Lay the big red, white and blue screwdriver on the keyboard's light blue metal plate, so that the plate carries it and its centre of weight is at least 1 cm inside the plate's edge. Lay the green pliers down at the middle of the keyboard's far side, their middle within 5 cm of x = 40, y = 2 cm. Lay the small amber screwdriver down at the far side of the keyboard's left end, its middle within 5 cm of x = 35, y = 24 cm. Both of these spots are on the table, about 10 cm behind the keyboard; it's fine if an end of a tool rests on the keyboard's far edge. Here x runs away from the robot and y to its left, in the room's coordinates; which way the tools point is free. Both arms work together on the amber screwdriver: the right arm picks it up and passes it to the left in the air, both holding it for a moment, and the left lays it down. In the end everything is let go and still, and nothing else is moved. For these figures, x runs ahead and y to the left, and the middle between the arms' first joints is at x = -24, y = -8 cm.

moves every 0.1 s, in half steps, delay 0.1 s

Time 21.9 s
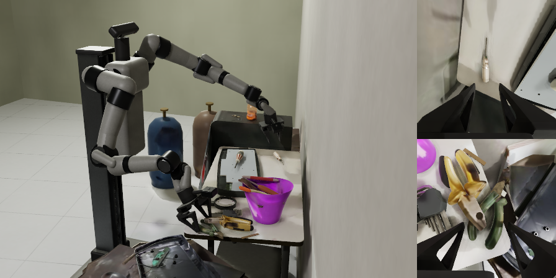C519 R494698597548584475454500411071e402653646 L573678750521598502404521484046e489596780

R501502504500498500460e502508514
R501504508502500500460
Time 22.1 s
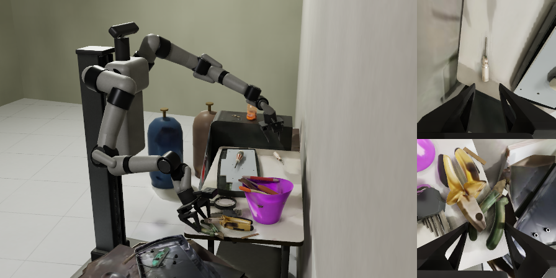C519 R495698597548584475454499411069e402653647 L573678750521598502404521484046e489596781

R499504506500500500460
R499504506500500500460
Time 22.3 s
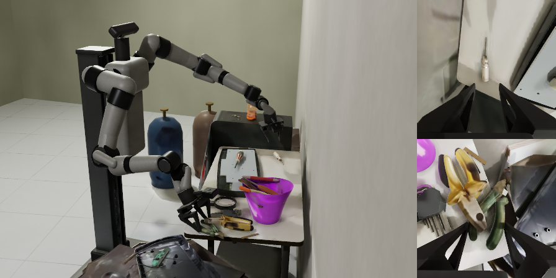C519 R495698597548584475454499411069e403654648 L573678750521598502404521484046e489596781

R484504502
R469504498
